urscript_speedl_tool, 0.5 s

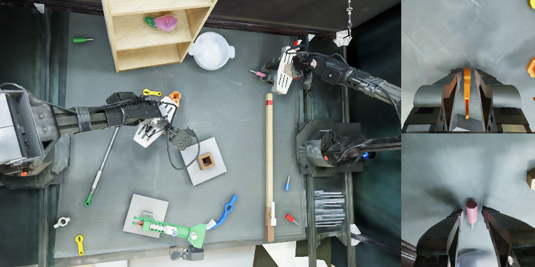R 445 836 272, -26 96 8, -28 1 -96, 23. L 78 837 81, 17 98 -8, 58 -3 81, 18. Camera 850, 25 96 7, 97 -26 0

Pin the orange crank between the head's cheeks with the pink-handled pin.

speedl(in_tool([0.000, 0.000, 0.001, 0.00, 0.00, -0.01]), a=5) # right
rq_move(253) # right
speedl(in_tool([-0.001, -0.001, 0.001, 0.00, 0.00, 0.00]), a=5) # left
rq_move(255) # left
